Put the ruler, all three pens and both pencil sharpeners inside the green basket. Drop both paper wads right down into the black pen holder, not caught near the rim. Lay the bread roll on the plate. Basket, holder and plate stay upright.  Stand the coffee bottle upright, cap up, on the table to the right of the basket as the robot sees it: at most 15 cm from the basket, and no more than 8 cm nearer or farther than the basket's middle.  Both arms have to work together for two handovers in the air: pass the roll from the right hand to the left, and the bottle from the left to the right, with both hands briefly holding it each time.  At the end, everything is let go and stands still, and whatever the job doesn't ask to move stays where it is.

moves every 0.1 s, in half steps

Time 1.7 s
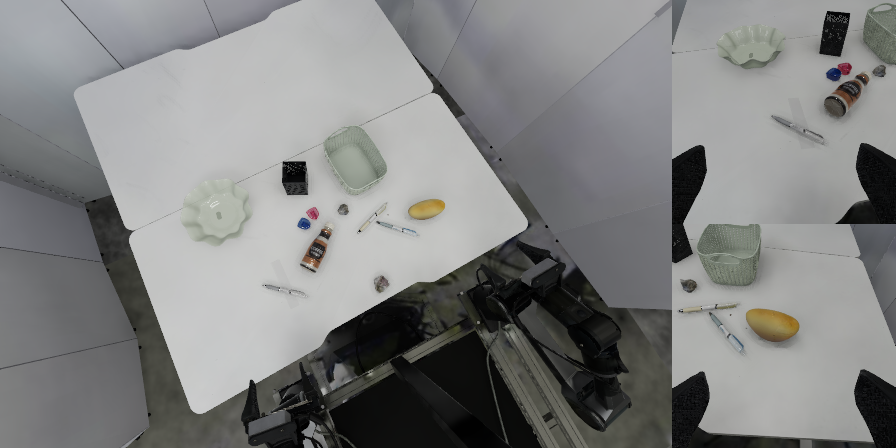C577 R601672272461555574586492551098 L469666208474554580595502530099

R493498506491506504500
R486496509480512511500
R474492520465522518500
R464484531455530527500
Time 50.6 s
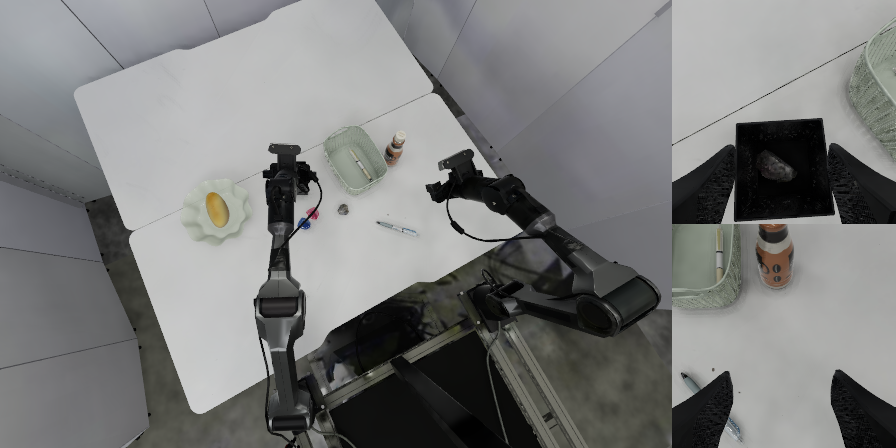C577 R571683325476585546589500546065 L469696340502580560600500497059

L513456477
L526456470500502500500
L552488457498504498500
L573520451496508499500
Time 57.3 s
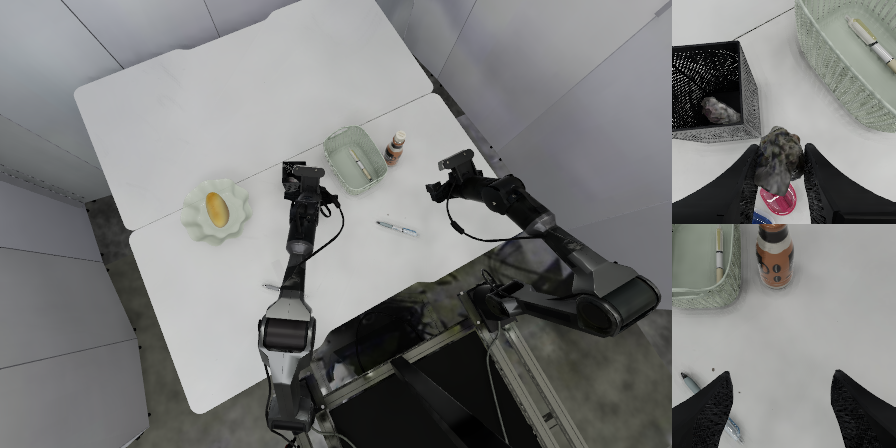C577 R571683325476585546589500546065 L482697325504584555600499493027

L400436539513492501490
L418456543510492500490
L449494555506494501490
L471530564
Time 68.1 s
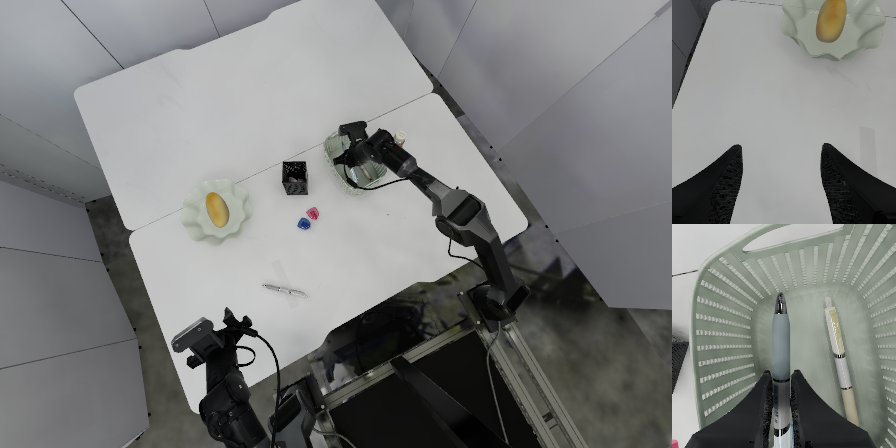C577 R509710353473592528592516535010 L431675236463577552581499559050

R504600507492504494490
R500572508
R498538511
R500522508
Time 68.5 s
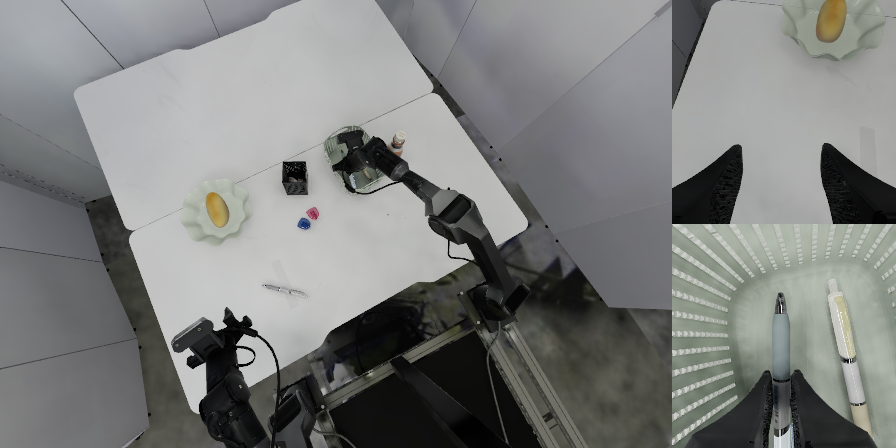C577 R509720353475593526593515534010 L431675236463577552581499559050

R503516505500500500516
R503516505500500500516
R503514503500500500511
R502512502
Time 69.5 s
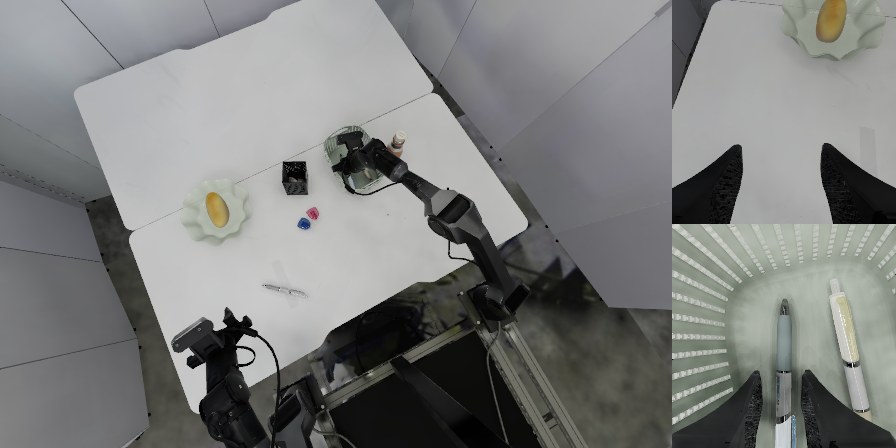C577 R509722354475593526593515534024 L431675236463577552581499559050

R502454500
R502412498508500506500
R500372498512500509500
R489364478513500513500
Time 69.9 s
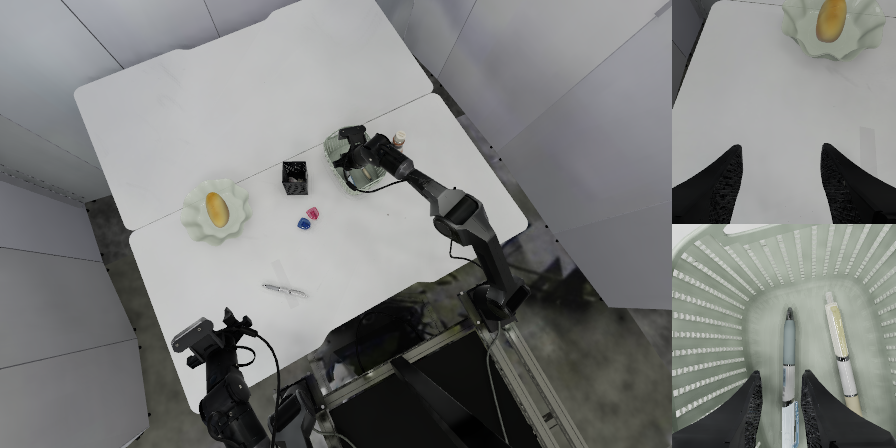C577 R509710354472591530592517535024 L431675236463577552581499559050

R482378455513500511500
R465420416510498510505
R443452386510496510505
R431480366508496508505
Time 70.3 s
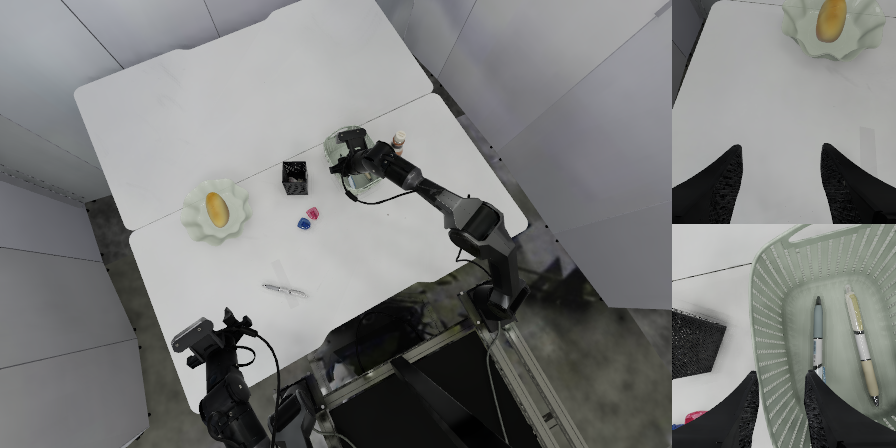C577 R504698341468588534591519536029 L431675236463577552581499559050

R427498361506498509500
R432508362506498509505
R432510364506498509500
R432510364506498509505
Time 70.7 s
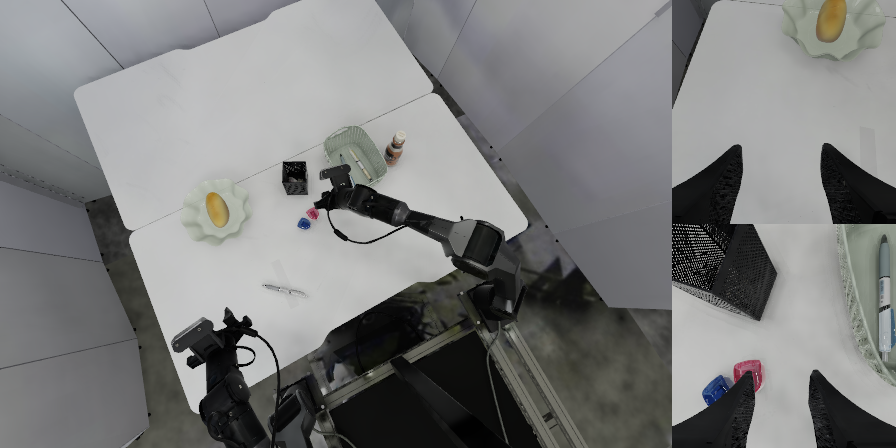C577 R494702317466587536590520538035 L431675236463577552581499559050

R432510364506498507500
R434510363506498507505
R434512363506498507500
R436522363505498505505
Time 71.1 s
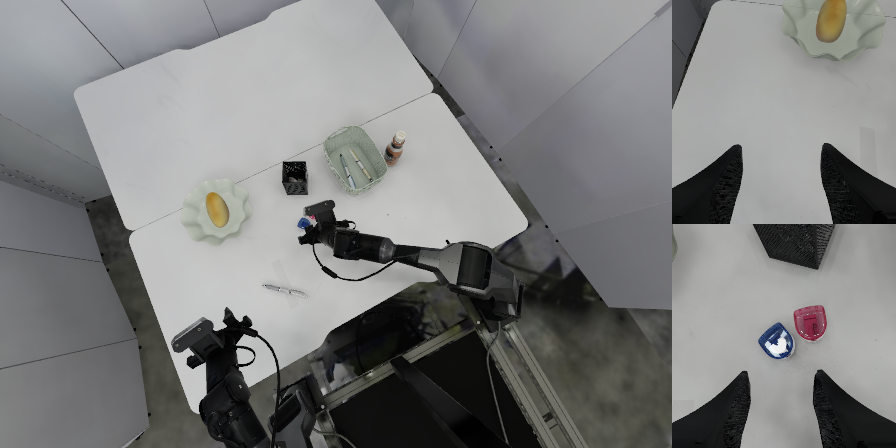C577 R483705295462584538589522540041 L431675236463577552581499559050

R438526360505500505500
R436522363505500505500
R438516362505500505500
R443512374505500505505
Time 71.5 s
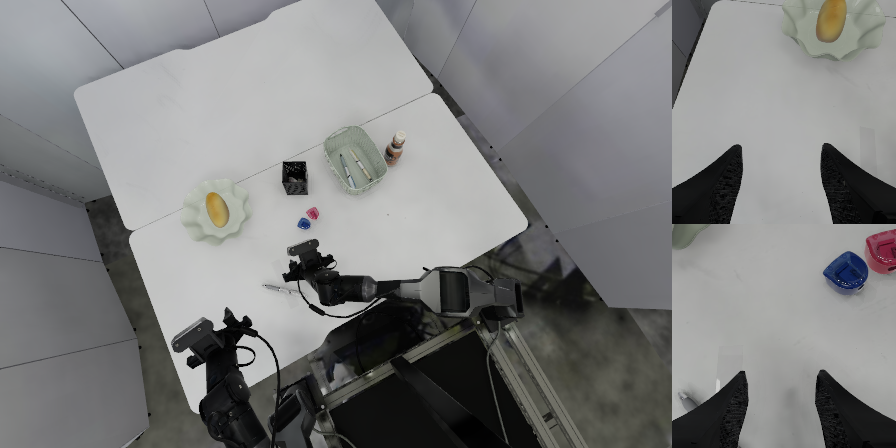C577 R472711271460583539588524541045 L431675236463577552581499559050

R449512382505500503505
R462508412
R476502438
R489496468
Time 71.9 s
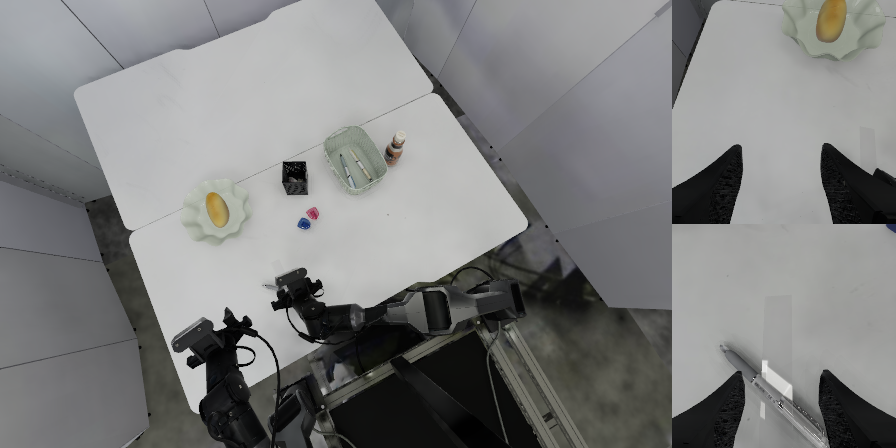C577 R465714256458582539587524543048 L431675236463577552581499559050

R495490489
R500488498
R500488498
R500488498
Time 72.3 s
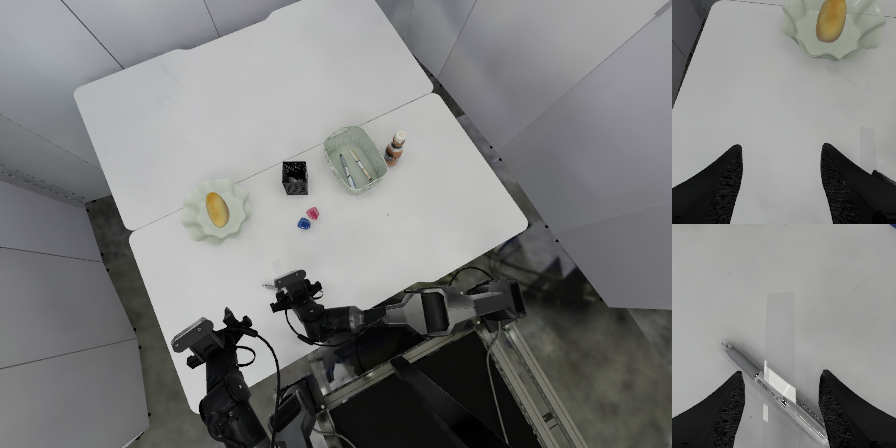C577 R465714255458582540587523543048 L431675236463577552581499559050

R500488498
R500490500
R500494500
hold
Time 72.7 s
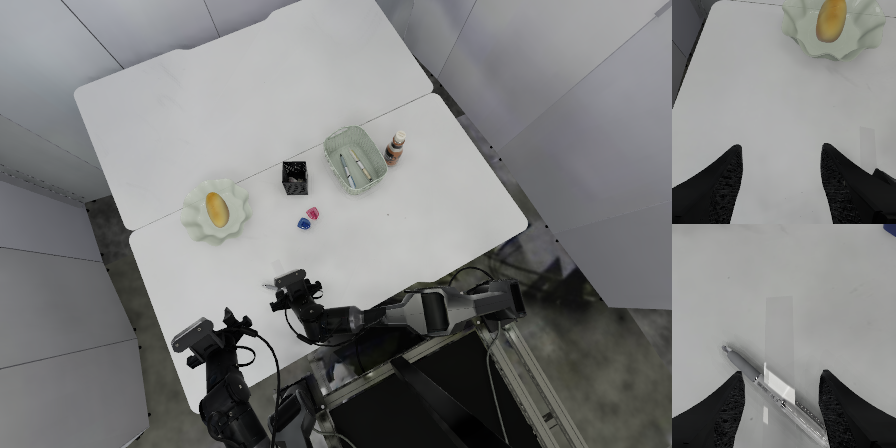C577 R465713256459582541588523542048 L431675236463577552581499559050

hold
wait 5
R491514506502500502500
R484528512507500503500
R474548520509500502500
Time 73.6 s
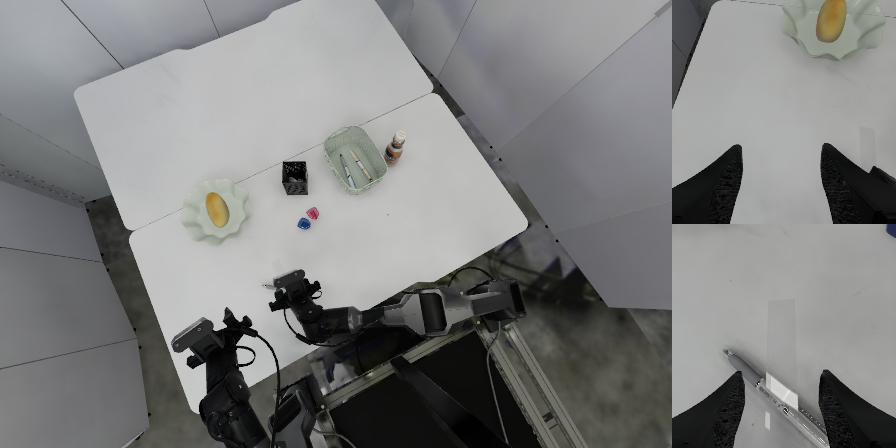C577 R464715257458580543588523542048 L431675236463577552581499559050

R467566528511500502500
R470562529506500501500
R474552529
R478536528
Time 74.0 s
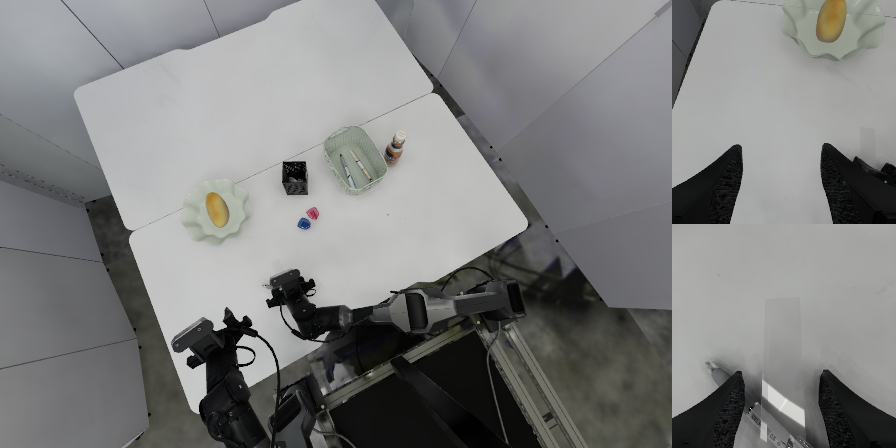C577 R459725259458578546588522543048 L431675236463577552581499559050

R483524524
R491516516
R498516511
R504516507499500496460
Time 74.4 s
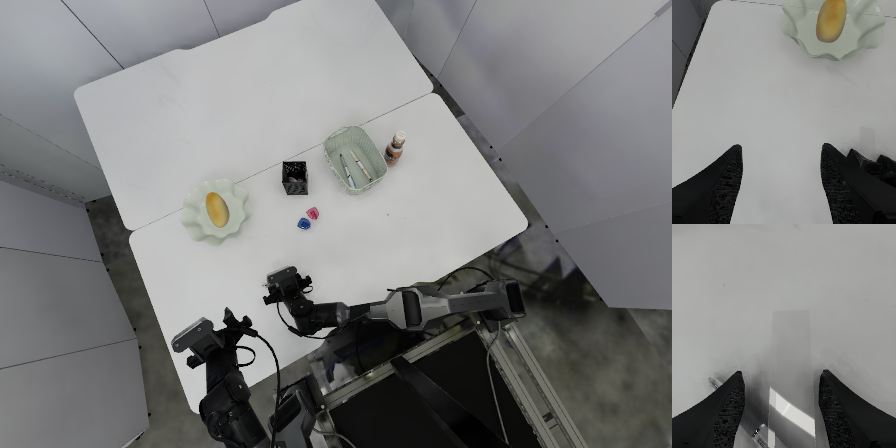C577 R457725261456577546587523544041 L431675236463577552581499559050

R504516507499500496460
R504514507497500497466
R504514507497500497472
R506500507498500498472
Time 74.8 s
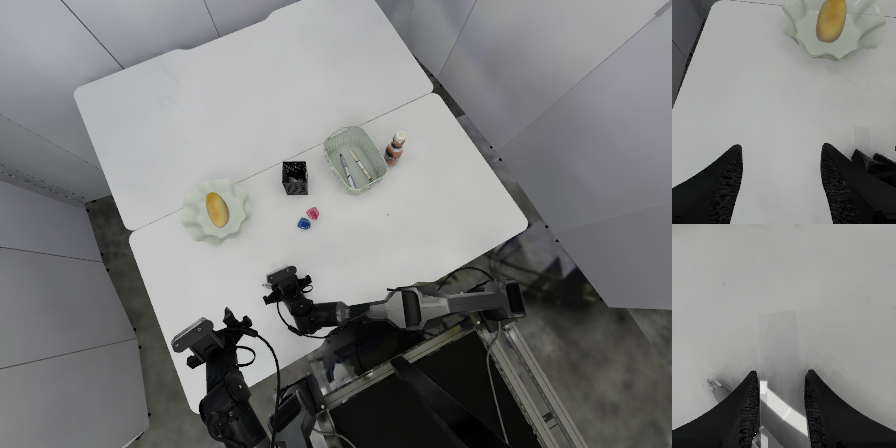C577 R457726261457578546587522544028 L431675236463577552581499559050

R505488505500502498472
R507464503498502500490
R504440501
R502426502499500504490
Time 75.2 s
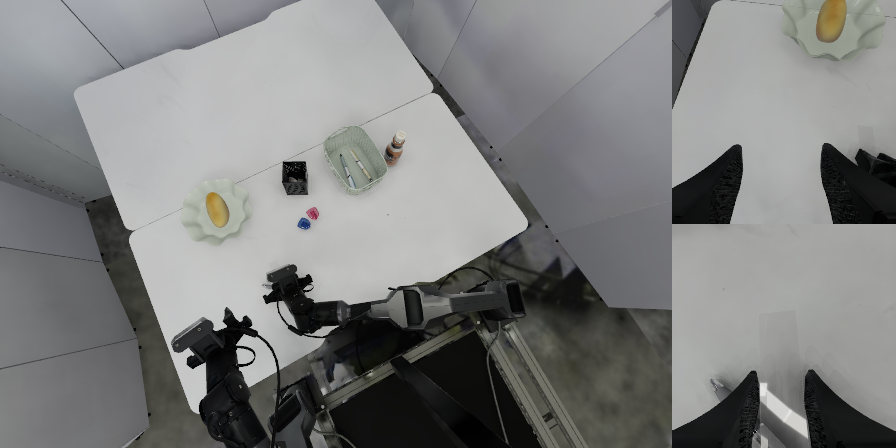C577 R458722262458578545587522543028 L431675236463577552581499559050

R500424502
R498444500
R500468500
R498480500
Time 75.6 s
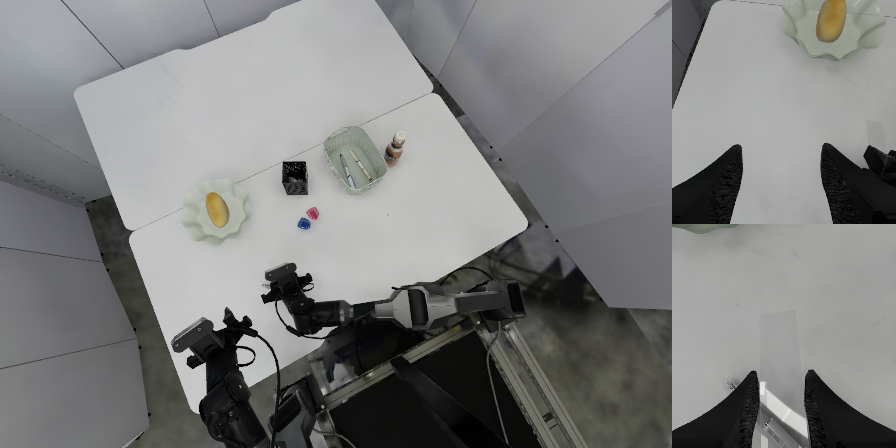C577 R458716262457578545587523543028 L431675236463577552581499559050

R498484498
R498484500
R498484500
R498486498
R498488498
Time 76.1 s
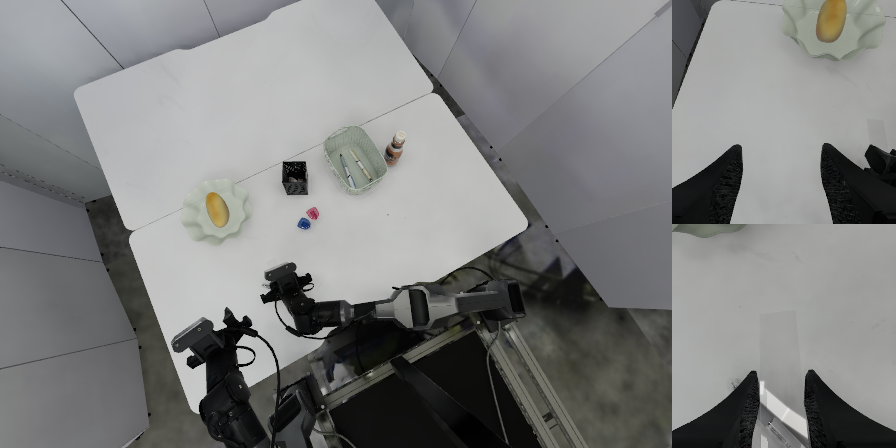C577 R458714262456578545587523543028 L431675236463577552581499559050

R500496500
hold
hold
hold
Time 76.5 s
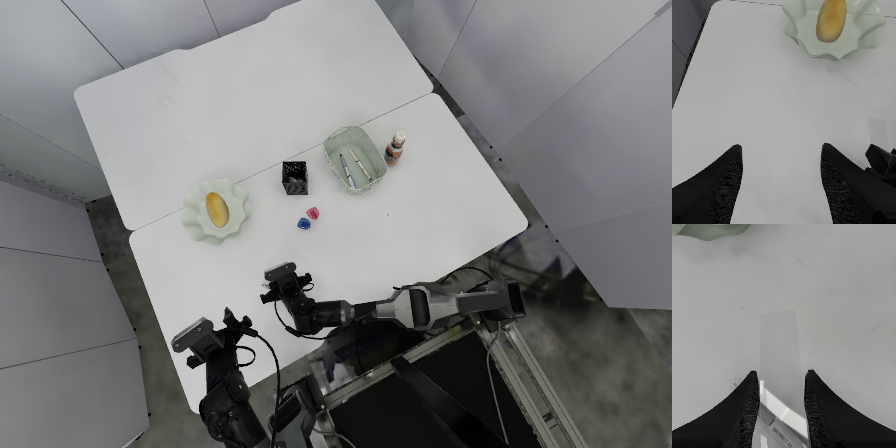C577 R458713262456578545587524544028 L431675236463577552581499559050

R511496520
R523488540
R538472576500500498490
R548458602498500498490
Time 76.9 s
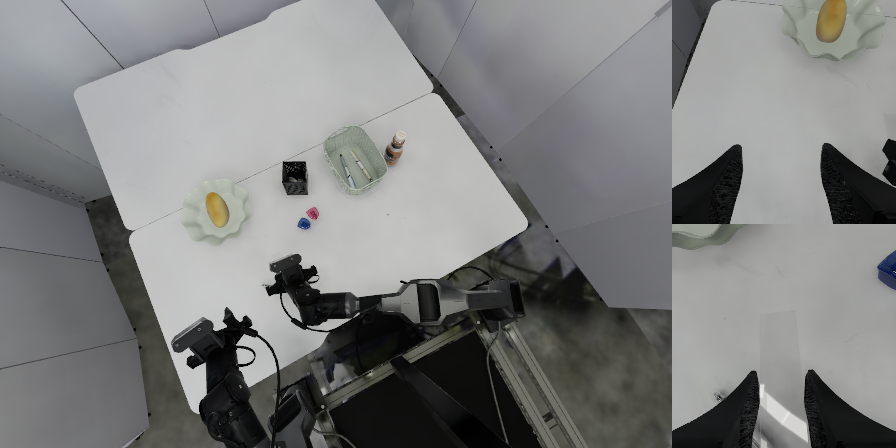C577 R463711269458579545588522543028 L431675236463577552581499559050

R558450622498500498490
R564450627497500497490
R566454627497498495490
R567460624497496495490
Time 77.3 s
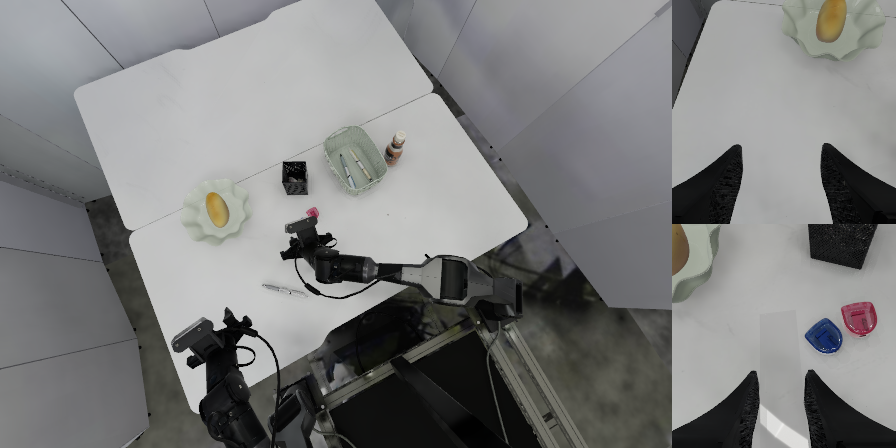C577 R474702292461581544589520541028 L431675236463577552581499559050

R569464624497496495490
R569466626497496495490
R569470626497496495490
R569474626497496495490
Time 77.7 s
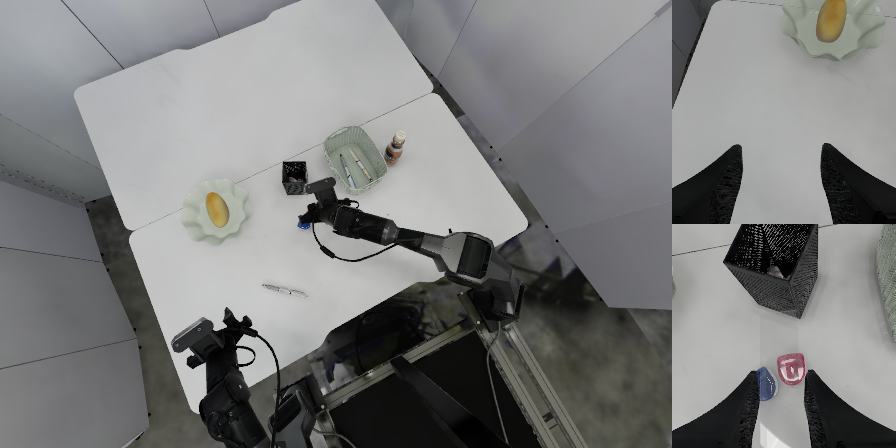C577 R486695314464583542589518541028 L431675236463577552581499559050

R569478626497498495490
R570478628496498493490
R570480630496498493490
R570488630496498493490
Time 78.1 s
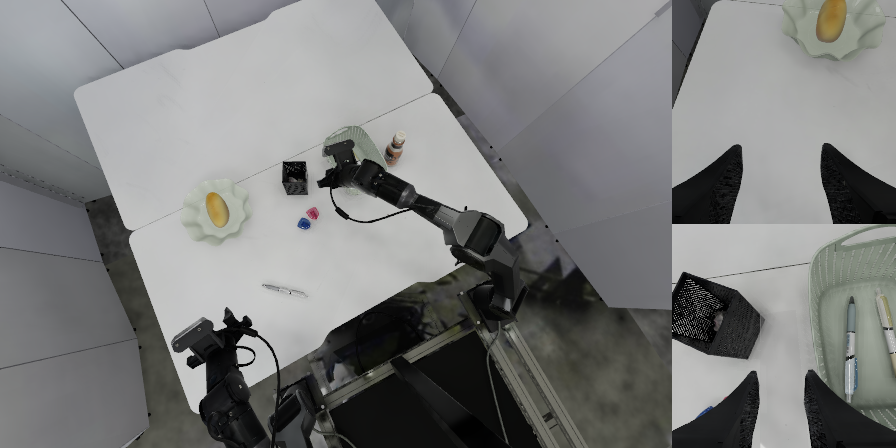C577 R499690336466585541590516541028 L431675236463577552581499559050

R563522617494498493490
R556548602494498491490
R537590574494496493490
R522620550494496493490
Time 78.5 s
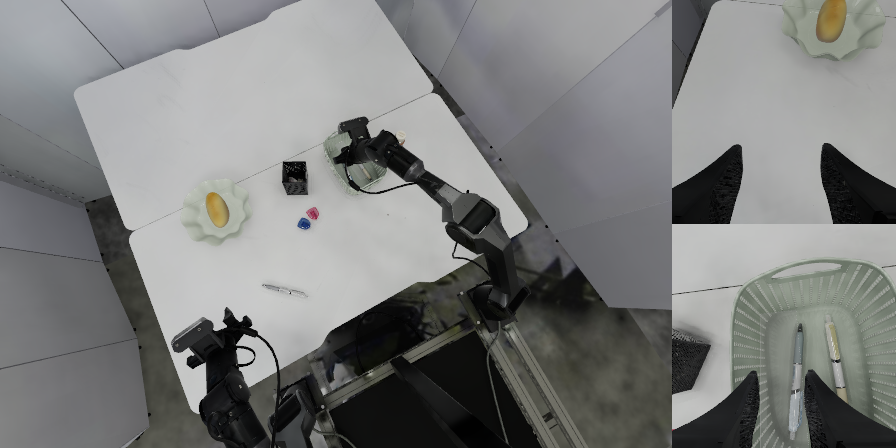C577 R509698353470588538590513541028 L431675236463577552581499559050

R506624527
R497620513
R491594504
R490572502
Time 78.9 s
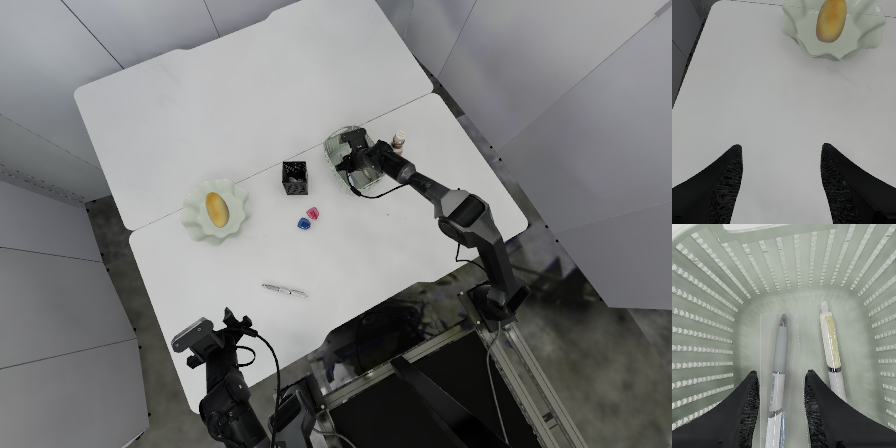C577 R510716355472589536590512542028 L431675236463577552581499559050

R490542500
R492522500
R492512500498502502515
R494510499498502502515
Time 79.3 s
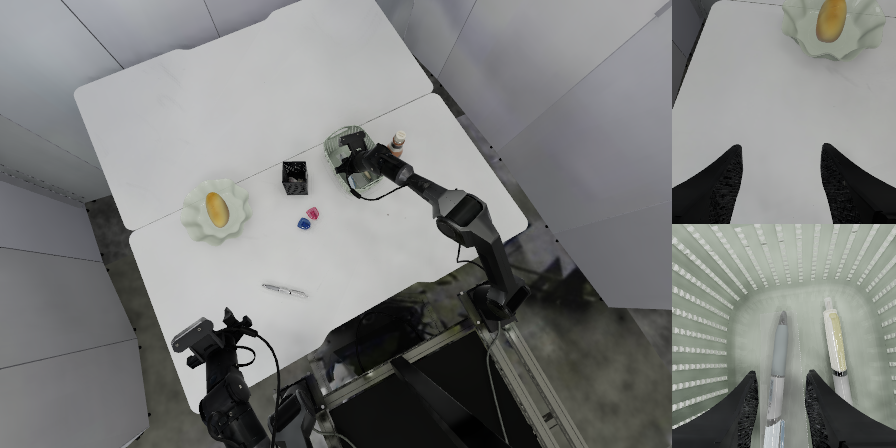C577 R510719355471589536590512542035 L431675236463577552581499559050

R494510499498500500512
R494508499
R494506499
R496502499
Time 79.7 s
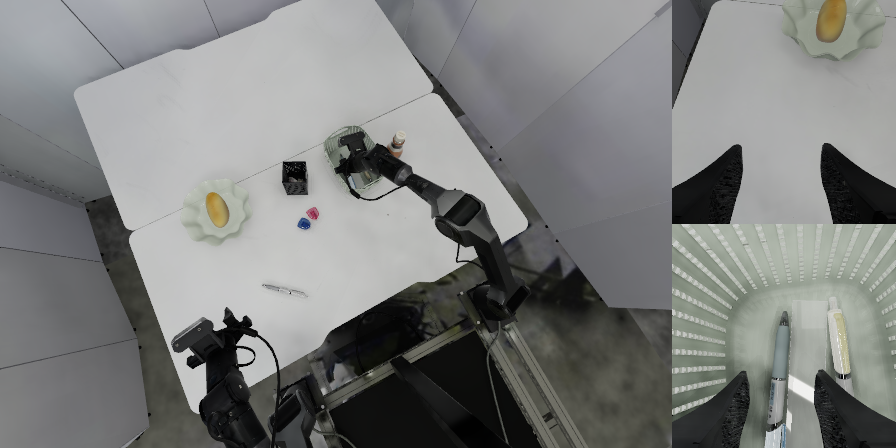C577 R510720355471589536590513542042 L431675236463577552581499559050

hold
hold
hold
hold
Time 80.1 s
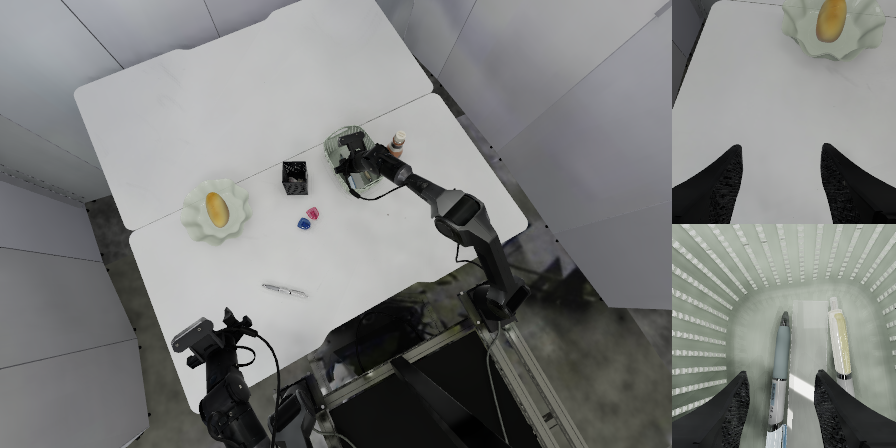C577 R510720355471589536590513542042 L431675236463577552581499559050

R502476500
R502450500502500502500
R501408496
R499370494505500505500
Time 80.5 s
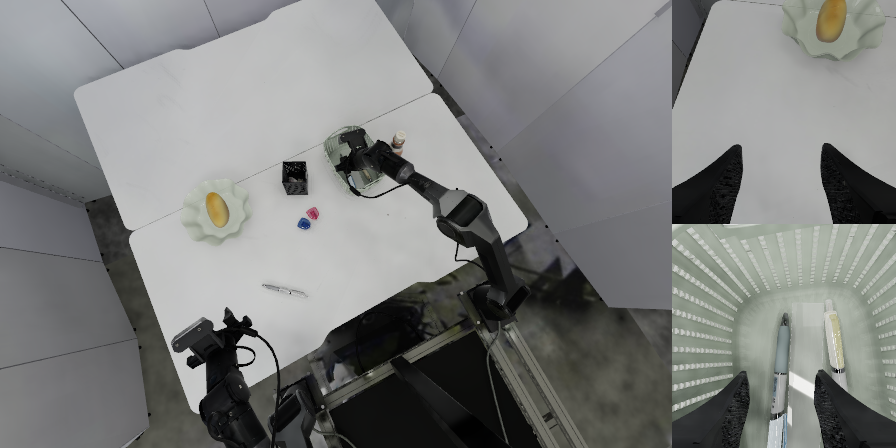C577 R510713355472589535590513541042 L431675236463577552581499559050

R488368472505494503500
R478384450504486501500
R462428406503476497500
R449460374503468495500
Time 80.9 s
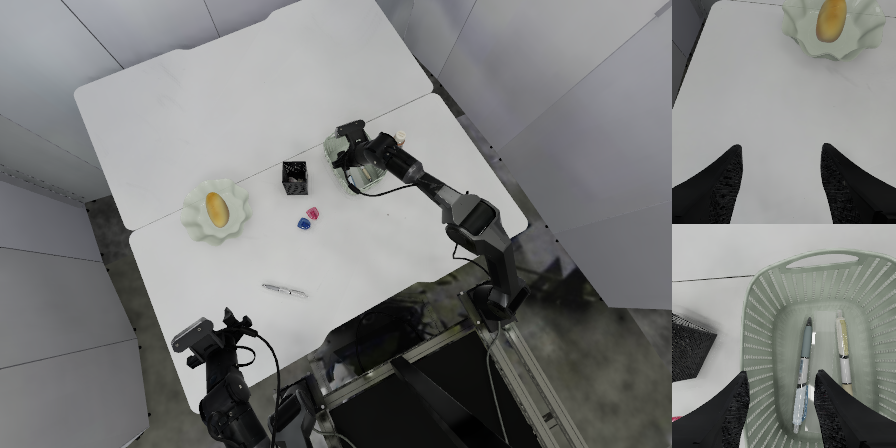C577 R506696346468588535587513547042 L431675236463577552581499559050

R443494355503464493500
R438514352503462493500
R439524356505462495500
R441526357507462494500
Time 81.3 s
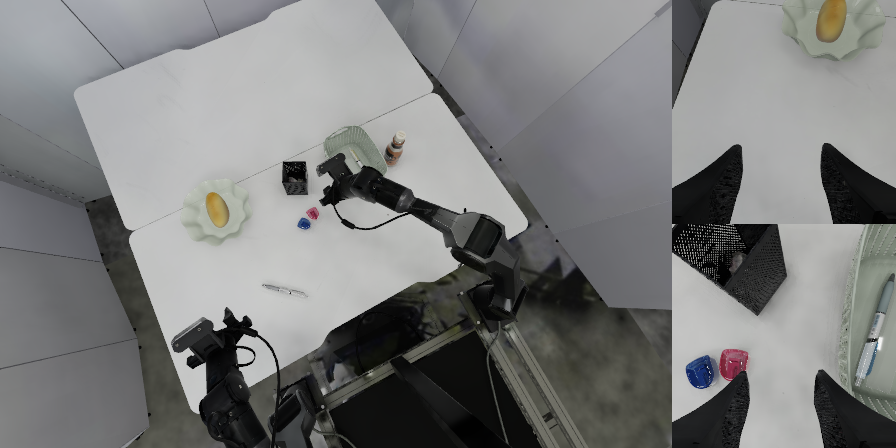C577 R496699321466590527576510564042 L431675236463577552581499559050

R442524359507462494496
R442522361507462494500
R443522359507462496500
R443524359505462497500
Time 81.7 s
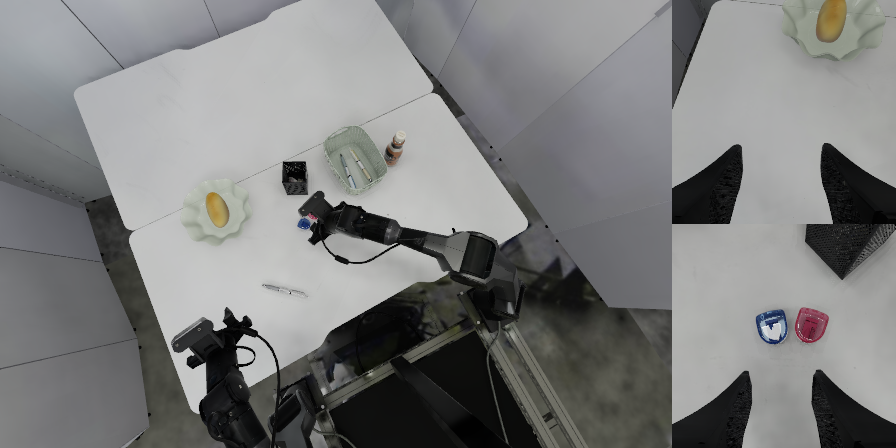C577 R486702296463591521561507579039 L431675236463577552581499559050

R445530359505462495500
R445534359505462493500
R443532359505462493500
R443530359506462492500
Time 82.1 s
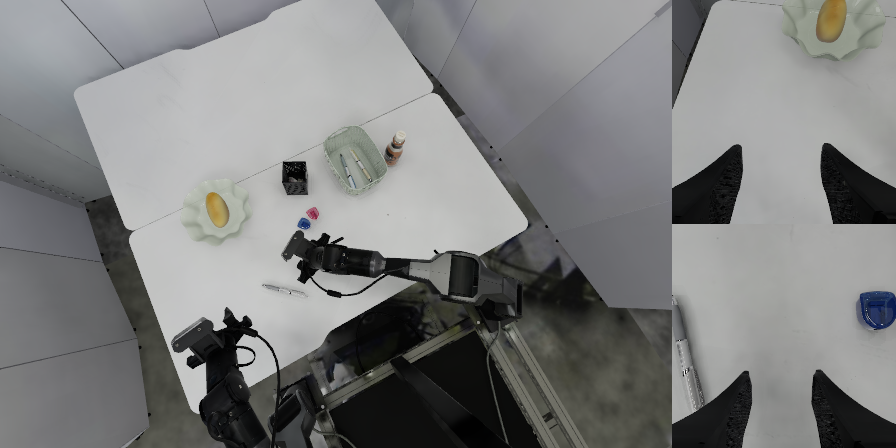C577 R476708272462592513544505590039 L431675236463577552581499559050

R449526366506464492495
R453526375505466493495
R467520407505474495500
R477516435505480497500
